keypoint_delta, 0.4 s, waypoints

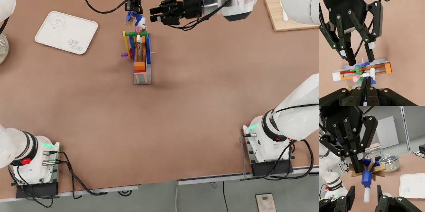R -30 686 593, -98 16 -9, -5 27 96, 43. L -76 652 584, 19 98 1, -17 4 -98, 4. Camera 1088, -1 94 33, 100 1 0

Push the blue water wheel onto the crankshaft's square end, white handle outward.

R480497491498514513504510505 L500500500501499506500499497
